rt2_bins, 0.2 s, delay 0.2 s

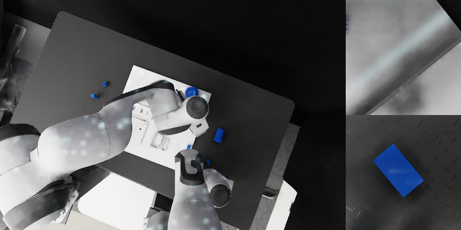R 294 -339 18, 0 0 -100, 1 -100 0, 60. L 507 -171 48, -4 3 -100, -63 -78 0, 11. Camera 448 -132 910, 4 2 -100, 35 -94 0

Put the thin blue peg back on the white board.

0 128 129 129 128 128 128 58 128 128 128 128 128 128 255
